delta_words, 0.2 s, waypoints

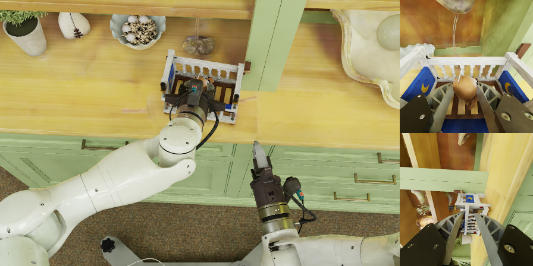R 139 958 378, -18 1 98, 4 100 0, 22. L 2 946 551, 15 48 86, 98 1 -18, 31. Camera 1048, 0 92 40, 100 0 0

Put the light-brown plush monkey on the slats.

R open 1 L down 4 tipaway 0 close 31
